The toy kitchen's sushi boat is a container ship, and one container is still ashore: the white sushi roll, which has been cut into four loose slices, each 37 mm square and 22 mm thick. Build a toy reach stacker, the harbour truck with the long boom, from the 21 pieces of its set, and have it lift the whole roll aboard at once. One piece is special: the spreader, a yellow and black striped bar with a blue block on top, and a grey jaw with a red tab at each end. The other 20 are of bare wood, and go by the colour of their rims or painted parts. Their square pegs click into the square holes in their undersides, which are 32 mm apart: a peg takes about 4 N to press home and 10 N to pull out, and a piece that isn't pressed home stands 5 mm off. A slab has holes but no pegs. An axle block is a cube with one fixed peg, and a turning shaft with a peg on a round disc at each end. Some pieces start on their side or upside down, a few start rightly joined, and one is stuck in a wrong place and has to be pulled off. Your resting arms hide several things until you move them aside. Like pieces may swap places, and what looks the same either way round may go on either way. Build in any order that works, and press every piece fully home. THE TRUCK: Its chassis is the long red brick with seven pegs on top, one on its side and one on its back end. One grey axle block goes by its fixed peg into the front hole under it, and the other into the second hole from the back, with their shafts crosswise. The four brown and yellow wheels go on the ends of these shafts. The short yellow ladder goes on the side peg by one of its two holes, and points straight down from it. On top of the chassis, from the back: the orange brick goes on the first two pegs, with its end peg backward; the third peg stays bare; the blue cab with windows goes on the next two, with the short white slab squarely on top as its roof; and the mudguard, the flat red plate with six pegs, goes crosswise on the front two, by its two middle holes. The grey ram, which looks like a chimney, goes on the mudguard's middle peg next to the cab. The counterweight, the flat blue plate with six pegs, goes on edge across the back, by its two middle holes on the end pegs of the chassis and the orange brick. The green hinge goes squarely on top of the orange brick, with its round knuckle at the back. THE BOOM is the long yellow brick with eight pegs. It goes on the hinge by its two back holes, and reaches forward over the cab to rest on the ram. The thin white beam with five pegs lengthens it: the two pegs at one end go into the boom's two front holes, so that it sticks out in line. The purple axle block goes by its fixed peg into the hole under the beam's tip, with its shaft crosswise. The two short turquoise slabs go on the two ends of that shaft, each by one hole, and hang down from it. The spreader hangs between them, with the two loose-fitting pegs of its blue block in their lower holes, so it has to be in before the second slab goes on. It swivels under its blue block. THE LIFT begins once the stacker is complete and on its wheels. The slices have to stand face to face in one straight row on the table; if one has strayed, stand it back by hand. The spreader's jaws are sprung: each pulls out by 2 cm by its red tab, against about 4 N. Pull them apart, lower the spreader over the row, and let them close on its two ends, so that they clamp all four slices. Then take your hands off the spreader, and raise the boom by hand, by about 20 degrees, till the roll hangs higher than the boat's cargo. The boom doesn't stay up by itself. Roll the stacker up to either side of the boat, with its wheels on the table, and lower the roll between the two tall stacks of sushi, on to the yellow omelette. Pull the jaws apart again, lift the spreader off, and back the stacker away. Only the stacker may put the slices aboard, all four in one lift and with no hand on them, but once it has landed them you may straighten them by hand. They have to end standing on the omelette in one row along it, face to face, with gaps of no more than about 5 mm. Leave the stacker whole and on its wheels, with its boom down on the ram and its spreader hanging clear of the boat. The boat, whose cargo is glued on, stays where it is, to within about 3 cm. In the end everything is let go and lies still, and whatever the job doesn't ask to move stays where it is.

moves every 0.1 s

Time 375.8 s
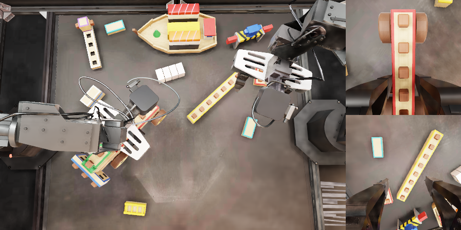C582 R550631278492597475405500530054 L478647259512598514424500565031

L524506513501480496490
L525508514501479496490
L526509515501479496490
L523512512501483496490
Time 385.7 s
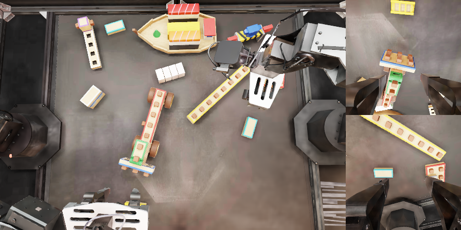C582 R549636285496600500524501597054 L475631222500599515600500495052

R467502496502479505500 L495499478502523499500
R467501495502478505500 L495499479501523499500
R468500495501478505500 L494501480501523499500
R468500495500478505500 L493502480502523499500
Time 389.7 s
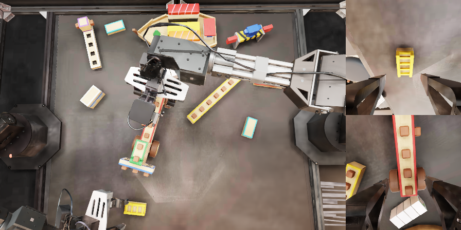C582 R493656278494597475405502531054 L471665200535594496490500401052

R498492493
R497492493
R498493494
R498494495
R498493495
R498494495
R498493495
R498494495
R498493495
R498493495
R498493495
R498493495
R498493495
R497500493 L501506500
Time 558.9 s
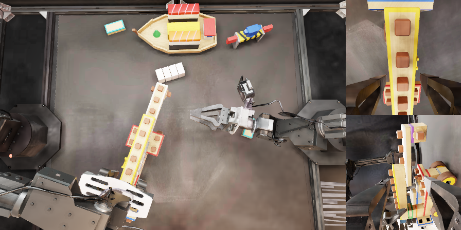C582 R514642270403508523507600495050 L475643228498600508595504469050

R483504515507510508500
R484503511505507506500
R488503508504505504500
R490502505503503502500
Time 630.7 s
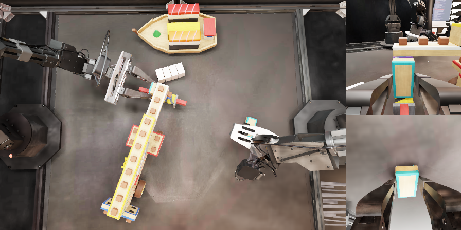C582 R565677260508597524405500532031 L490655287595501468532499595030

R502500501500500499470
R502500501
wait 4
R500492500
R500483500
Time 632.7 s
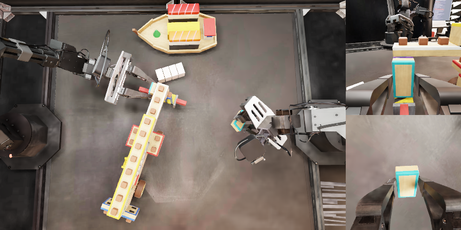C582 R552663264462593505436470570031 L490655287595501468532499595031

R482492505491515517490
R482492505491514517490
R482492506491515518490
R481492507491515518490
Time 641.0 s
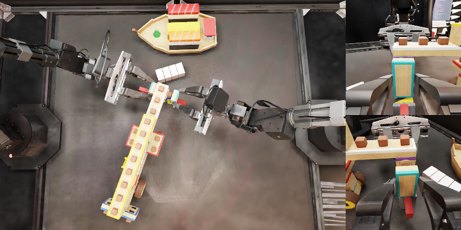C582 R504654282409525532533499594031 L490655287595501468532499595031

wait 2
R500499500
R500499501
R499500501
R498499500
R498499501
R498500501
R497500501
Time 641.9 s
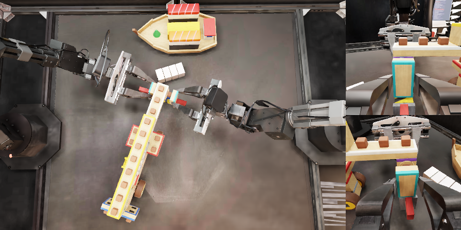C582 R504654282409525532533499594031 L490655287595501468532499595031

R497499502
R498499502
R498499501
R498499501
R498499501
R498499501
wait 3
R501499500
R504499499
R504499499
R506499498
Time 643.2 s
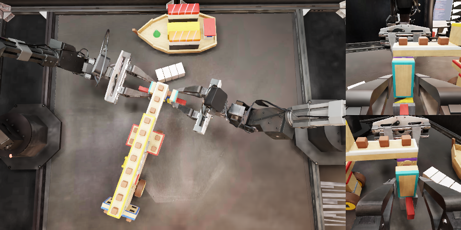C582 R504654282409525532533499594031 L490655288595501468532499595031

R509499497
R508499497
R507496498
R507494498500498500490
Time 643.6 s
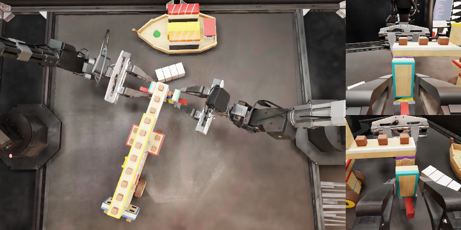C582 R505654282409525532533499594031 L490655288595501468532499595031

R506494498
R504496500
R504497501
R504498502
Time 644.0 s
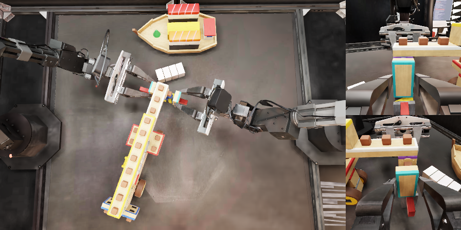C582 R506653281408526531531498595031 L490655288595501468532499595031

R504498501
R504498502
R503497502
R503497502
R503497502
R503497501
R503497501
R503497502
R503497502
R503498501
R502499501
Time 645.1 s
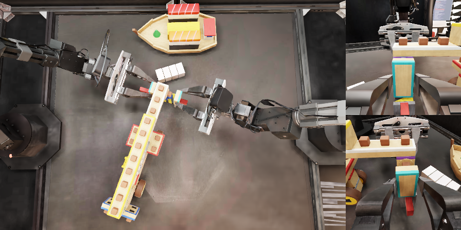C582 R507653282408525531532498595031 L490655288595501468532499595031

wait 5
R499501500
R498502501
R497503501500501500490
R497504502
R495504502
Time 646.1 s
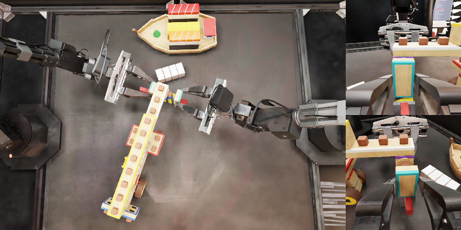C582 R507653282409526531532499595031 L490655288595501468532499595031

R494502501
R493502501
R494503502
R495502502
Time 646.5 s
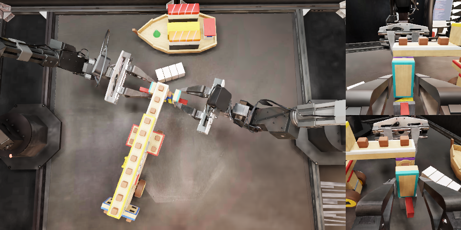C582 R506653282408525532532499595031 L490655288595501468532499595031

R496502502
R496502501
R496502501
R497503501
R497503501
R497503501
R497502500
R497502501
R497502501
R497502501
R497502501
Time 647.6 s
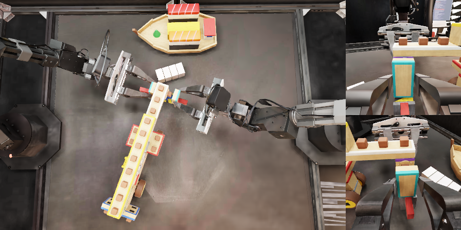C582 R505653282409525532533499595031 L490655288595501468532499595031

R498503500
hold
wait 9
R499499500
R499500501
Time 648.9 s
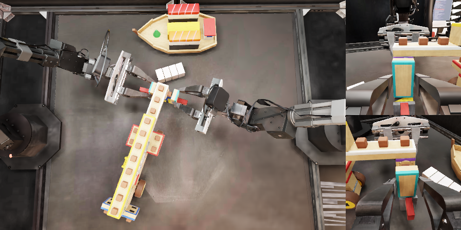C582 R504653282409525532532499595031 L490655288595501468532499595031

R498500502
R498501501
R498500501
R498501501
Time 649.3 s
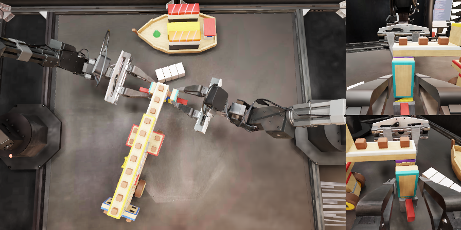C582 R504653283409525532533499595031 L490655288595501468532499595031

R497500501
R497500501
R498500501
hold
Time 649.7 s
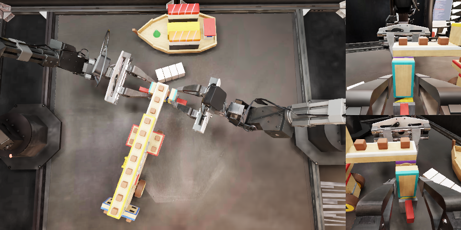C582 R503653283409525532533499595031 L490655288595501468532499595031

hold
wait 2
R499500502
R497500501
R495500502
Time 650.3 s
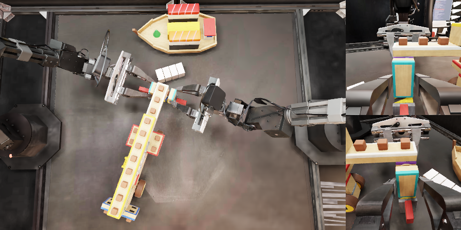C582 R502653283409525532532499595031 L490655288595501468532499595031

R495499503
R494500503
R494500503
R496499503
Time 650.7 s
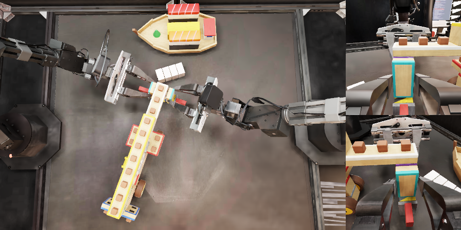C582 R501654283409526531532499595031 L490655288595501468532499595031

R497500502
R497499501
R497499501
R497499501
R497499501
R497499501
R497498501
R497499501
R499499500
R501499500
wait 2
R501499500499501501520 L501499500500500500520
R501499500499501501520 L501500500500500500520
R500499499499500501517 L501500499500500500516
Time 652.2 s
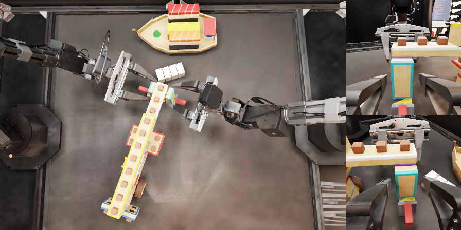C582 R501653284409525532533499594048 L490655287595501468532499595048

hold
L499500502
L499500502
L499500502
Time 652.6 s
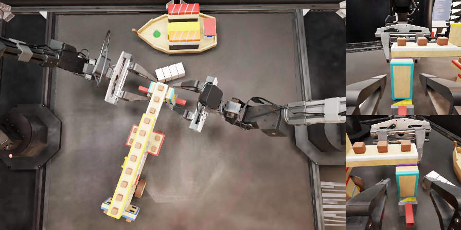C582 R501653284409525532532499595050 L490655287595501468532499595049

L499500502
L499500502
L499500502
L499500502
L499500502
L499500502
L499501502
L499501502
L499500502
L499500502
L499501502
L499501502
L499500502
L499500502
L499501502
L499500502
L499501502
L499500502
L499500502
L499500502
L499501502
L499501502
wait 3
R508498498
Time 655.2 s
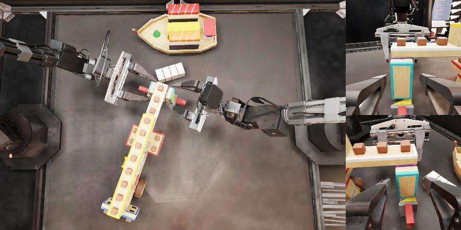C582 R501654284409525532533500595050 L490655287595501467533499595049

R515496495
R517493493497499497486
R517491491493497495486
R513494490489495490492
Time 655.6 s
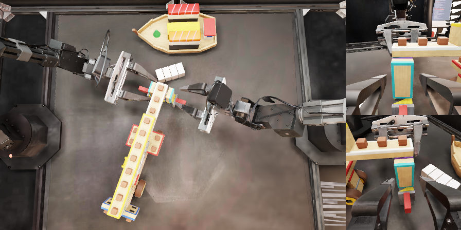C582 R507652282409531528531503595036 L490655287595501468532499595049

R510496493486494487500
R509497498487495485500 L492500503
R506494500489495484500 L484500505
R503493499492496486500 L477499508501500506487
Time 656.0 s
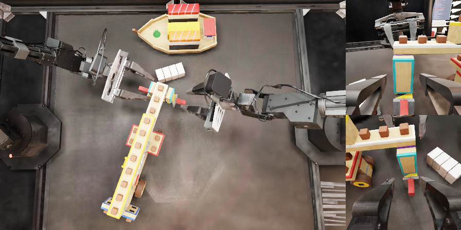C582 R511652280416552516527514595036 L487655289595502468532499595046

R501491500496497487500 L475497508503500511487
R500491500497498488500 L479495505506500517492
R499492500497499489500 L484495503507500520500
R499491501499499488500 L488493501508501521500
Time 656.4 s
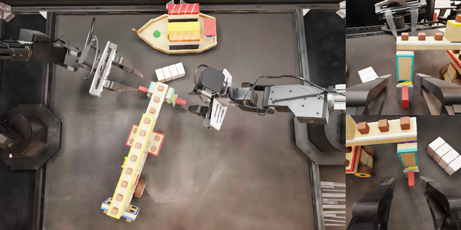C582 R512652279424564511526514595036 L481653292593519469532500595036

R499490501500500486500 L490492501508501521500
R500491501502500483500 L491497502509501520500
R500491500503500482500 L493502501509501519500
R499498497503500483500 L497510500506501512500
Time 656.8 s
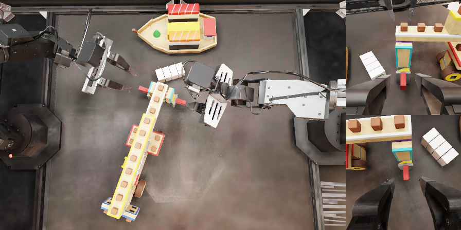C582 R514650281441579513531507595036 L476652292584547472531501595036

R498504497502500485500 L501515500503502505500
R497506497502500488500 L503516499
R496504497501500492500 L503513499
R496504496501499496500 L503509499
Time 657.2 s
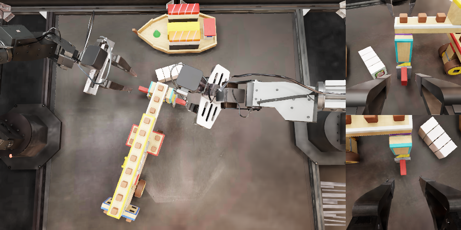C582 R514652281452587516533501595036 L476655293583549473532499595036

R495505496 L502507498
R495505496 L502505498
R495507496 L502505498
R496508496 L502506498
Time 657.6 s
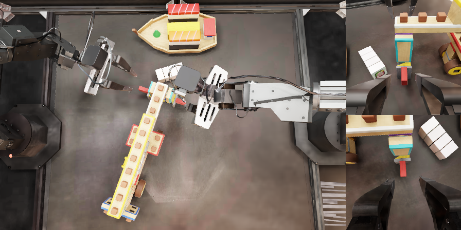C582 R514654281452586516533500595036 L476655293583549473532499595036

R498509496 L502505498
R499507496 L502505498
R499505496 L502505498
R499503496 L502505498
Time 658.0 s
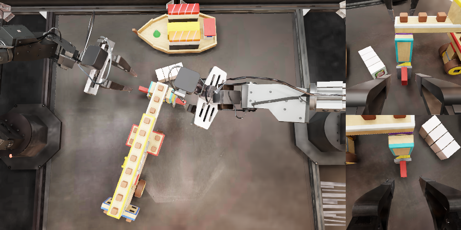C582 R513655281452586516532500595036 L476655293583549473532499595036

R499502496 L502505498
R499502496 L502505498
R499502496 L502503498
R498502496 L502502499
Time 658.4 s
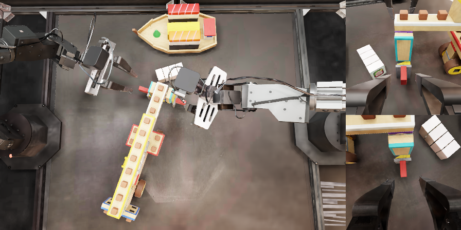C582 R514656281452586516532500595036 L476656293582550472532500595036

R498502496
R498501496
R498500497
R498500497
R498500497
R498500497
R498500497
R498500497
R498500497
R498500497
R498500497
R499500498
R499500498
R498500498
hold
R498499498
R498499498
R498499498
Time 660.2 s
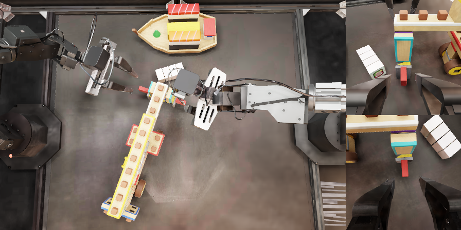C582 R513656280453587516532500595036 L476656292582549472532500595036

hold
hold
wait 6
R498506502 L504504498
R495513503 L509508497
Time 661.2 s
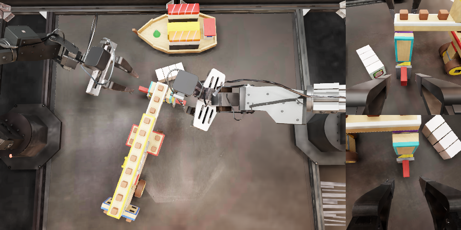C582 R513657280453587515531500595036 L477657292582549472532500595036

R495518503 L510514496501499500500
R496518503 L509515497
R497515504501500501500 L506514498
R500514504 L503513497
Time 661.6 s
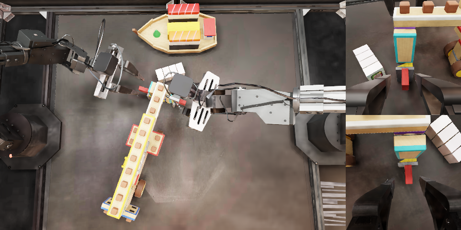C582 R510662280452586516531500595036 L480661292583549473532499595036

R503514503 L501511498
R504513503 L499510498
R505513503 L498510498
R505512503 L498510498
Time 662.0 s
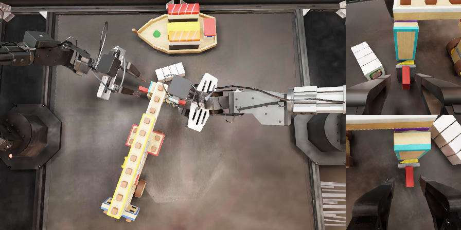C582 R510665280451586516531500595036 L481664292583549473532498595036

R505512503 L497510497
R505510502 L497508497
R505507502 L497505497
R506505503 L497503497
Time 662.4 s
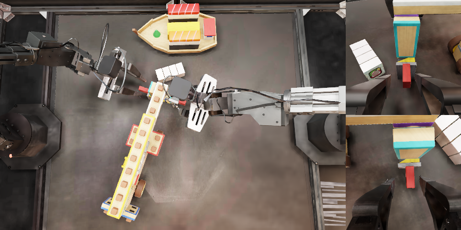C582 R510667280451586516531500595036 L481666292583549473531498595036

R505504503 L497503497
R505504503 L497503497
R505504503 L497503497
R505504503 L497502497
R505504503 L497502497
R505504503 L497502497
R505504502 L498502498
R503502503 L498501498
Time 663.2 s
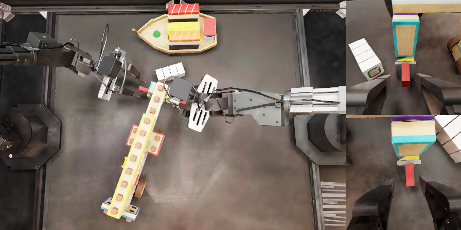C582 R511668280452586516531500595036 L481666292583549473531499595036

R502501502 L498501498
L498501498
R502501502 L498501498
R502501502 L498501498
L498501498
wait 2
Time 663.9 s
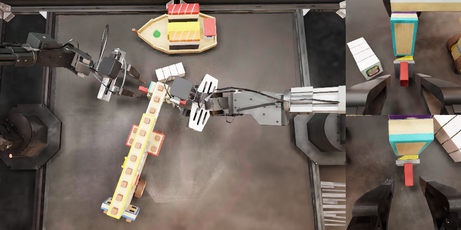C582 R511668280452586516531500595036 L481667291583550473531499595036

hold
R500499501500500500464 L500500500500500501464
R500499500500500500464 L500499500500500501464
R500499499500499500479 L500499500500500500478
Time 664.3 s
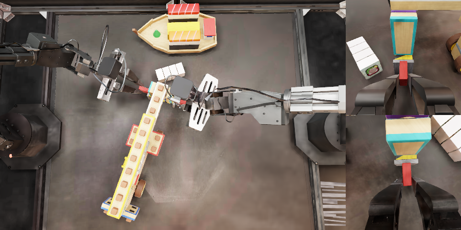C582 R511669280452586516531500595011 L480667291582550473531500595011

R500499499500499500489 L500499500500500500489
R499499500500499500489 L500499501500500500489
R500499499500499500489 L500499501500500500489
hold
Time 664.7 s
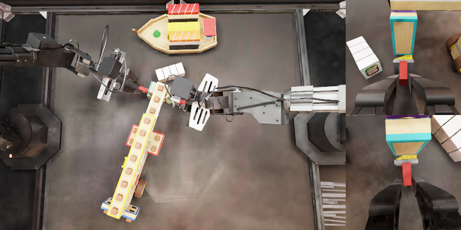C582 R511669280452586515531500595011 L480667291582550473531500595011

hold
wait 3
R501496499500500500504 L499496501501500500504
R502492499 L498492502
R504488498 L496487503
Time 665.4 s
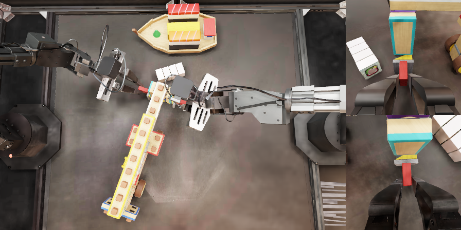C582 R511668280452586515531501595012 L480666291582550472532501595012

R505485498 L495485504500500499490
R506482498 L493483504
R507481498 L493481504501500499504
R508480497 L493481505
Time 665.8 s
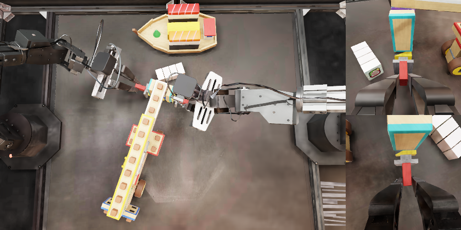C582 R513662280452586515530500595012 L478661291582550472532501595012

R509481498500499500500 L492481505501499499490
R510485505499496500500 L494484506501495499490
R509488512499493500500 L495488508501492499504
R510493521499490500500 L497494510501487500500
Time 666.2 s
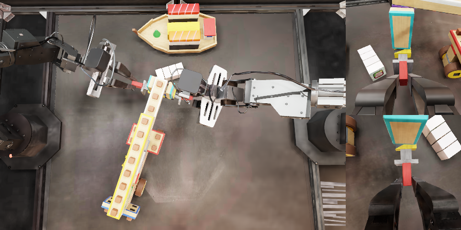C582 R516657282451586512522499597012 L477656292584549476527500596011

R510497526499489500500 L499497511501485500500
R509498528498488500500 L501498511500483500500
R509499527498488500500 L502499510500483500500
R508499528497488500500 L502499510500483500500
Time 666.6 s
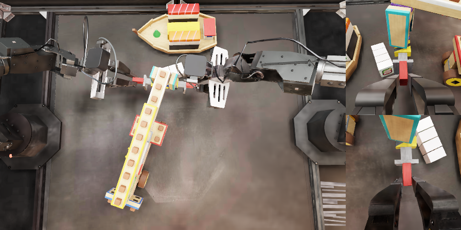C582 R519657292450586504504498600012 L478655295587550492509500600011

R505499528497488500500 L503499510500483500500
R504500528497489500500 L503499510500483500500
R503500527498489500500 L503500510500484500500
R503500525498490500500 L502500510500485500500
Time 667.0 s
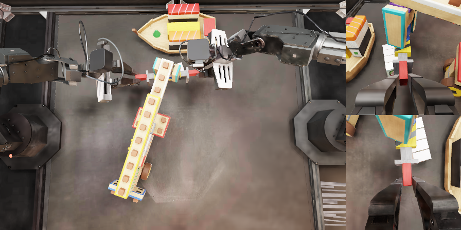C582 R520657302450586495487498599012 L480655297587549508491500600011

R503501523497492500500 L502500509500487500500
R501500517498494500500 L500500507499490500500
R502501515498496499500 L500499507500491500490
R501500514498496499500 L500500506500492500490
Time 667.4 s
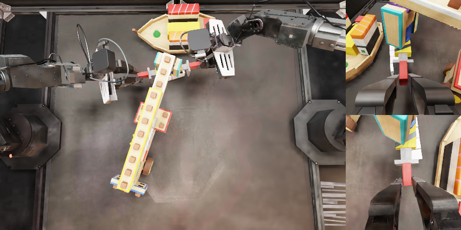C582 R521657307451587490477499597012 L481655299586549517481500598011

R502500513498496499500 L500500505500493500504
R502500511498497500500 L499499505500494500500
R502501510499497500500 L499500505500494501490
R502501511499497500500 L499500506500494501490
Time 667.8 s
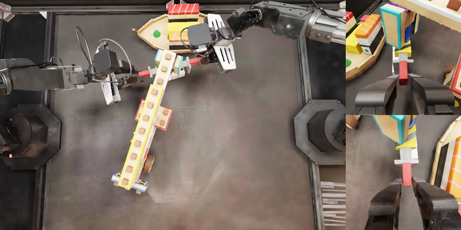C582 R521657310451586487472499596012 L482655299584549522475500597012

R502501512499497499500 L500500506500494500504
R502500510 L499499505500495500500
R502500507 L499499505500497500490
R502501505 L498500504
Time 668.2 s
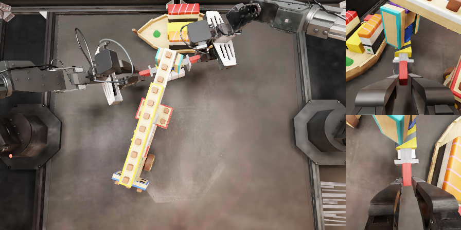C582 R521657311452587485469499595012 L482655300584549525472500596012

R502501505 L498500504500498500504
R502501506 L498500504
R502501505 L498500504499498500490
R502501505 L498500503
